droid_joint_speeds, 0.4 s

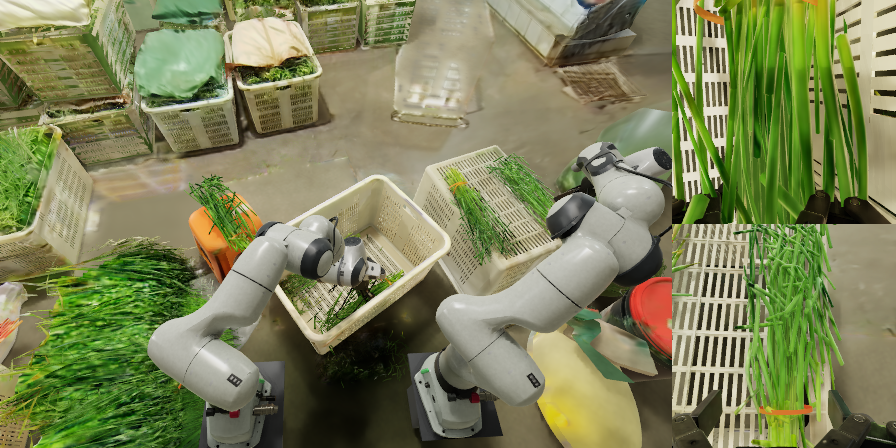R joints -58 47 13 -77 14 133 -80, 570 -852 142, 38 8 -92, 35 -93 7, 88. L joints -31 77 -13 -90 -14 157 35, 366 -121 -268, -29 -18 -94, -78 -52 34, 54. Camera -186 37 1144, 56 -3 -83, -6 -100 0

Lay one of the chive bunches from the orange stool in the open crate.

[0.00, 0.01, 0.00, 0.02, 0.00, -0.01, 0.00, 0.00, -0.02, 0.17, 0.01, 0.19, 0.01, -0.02, 0.02, 0.83]
